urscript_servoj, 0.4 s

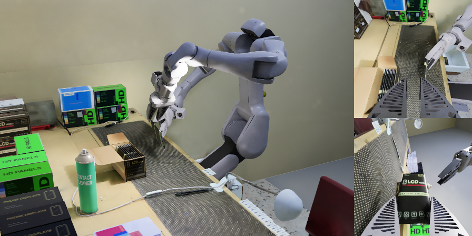R joints -104 -65 -17 -109 -42 29 -18, 439 -69 124, 56 82 -11, 18 0 98, 83. L joints -9 64 87 -117 -57 50 -46, 492 52 232, 10 -57 -82, -99 -16 -1, 33. Camera 950 1628 829, -32 -88 -34, -94 34 0
servoj([-1.8190, -1.1403, -0.3026, -1.9010, -0.7298, 0.4980, -0.3079]) # right
rq_move(78) # right
servoj([-0.1516, 1.1107, 1.5186, -2.0410, -0.9944, 0.8705, -0.8004]) # left
rq_move(186) # left

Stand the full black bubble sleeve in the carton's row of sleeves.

servoj([-1.4750, -0.9942, -0.4658, -1.6181, -0.9639, 0.7467, -0.4654]) # right
rq_move(89) # right
servoj([-0.0975, 1.1073, 1.5148, -2.1037, -1.0367, 0.8882, -0.6962]) # left
rq_move(183) # left
